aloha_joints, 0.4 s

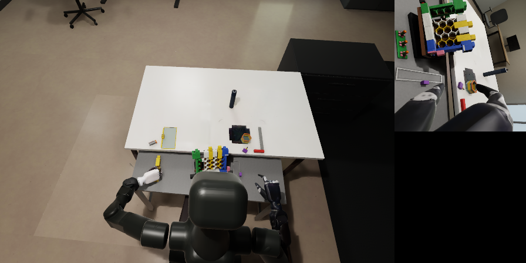R joints 19 -28 -10 -40 -39 -1 1, 315 -258 176, 73 55 -41, 56 -12 82, 47, tips -10 79 175, -10 141 187, -17 88 124, -37 96 123, -56 103 119. L joints -20 51 -43 33 116 13 55, 430 339 -53, 89 -1 -46, -2 -100 -1, 39, tips -11 91 166, -12 154 169, 6 108 114, 22 106 114, 43 109 112. Camera -90 49 1281, 53 3 -85, 6 -100 1
[-0.347, 0.885, -0.753, 0.572, 2.033, 0.221, 0.963, 0.39, -0.011, 0.091, 0.166, -0.012, 0.154, 0.169, 0.006, 0.108, 0.114, 0.022, 0.106, 0.114, 0.043, 0.109, 0.112, 0.339, -0.496, -0.166, -0.694, -0.689, -0.019, 0.014, 0.46, -0.010, 0.079, 0.175, -0.010, 0.141, 0.187, -0.017, 0.088, 0.124, -0.037, 0.096, 0.123, -0.056, 0.103, 0.119]

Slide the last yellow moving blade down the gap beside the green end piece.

[-0.359, 0.874, -0.713, 0.575, 2.047, 0.208, 0.969, 0.43, -0.011, 0.092, 0.166, -0.012, 0.154, 0.169, 0.006, 0.108, 0.114, 0.022, 0.106, 0.114, 0.043, 0.109, 0.112, 0.339, -0.496, -0.166, -0.694, -0.689, -0.019, 0.014, 0.49, -0.010, 0.079, 0.175, -0.010, 0.141, 0.187, -0.017, 0.088, 0.124, -0.037, 0.096, 0.123, -0.056, 0.103, 0.119]
